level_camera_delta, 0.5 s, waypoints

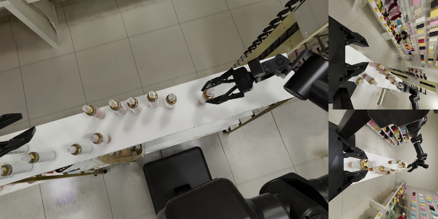R 160 675 178, -83 50 -27, -30 1 95, 41. L -441 590 65, 51 61 60, 76 0 -65, 60. Camera 794, 0 98 18, 100 0 0

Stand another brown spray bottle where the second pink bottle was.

R428500421501502500459 L500500500500500500501
